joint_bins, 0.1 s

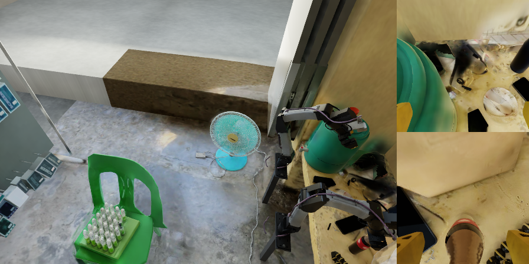R joints -4 88 81 -53 0 1, 380 -257 196, 50 -3 -87, -8 -100 -1, 72. L joints -21 67 101 -70 -18 -12, 272 178 404, 83 1 -56, 0 -100 -2, 94. Camera -363 -806 1328, -15 67 -73, 98 22 0

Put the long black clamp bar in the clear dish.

128 125 132 121 128 128 196 128 128 128 128 128 128 255
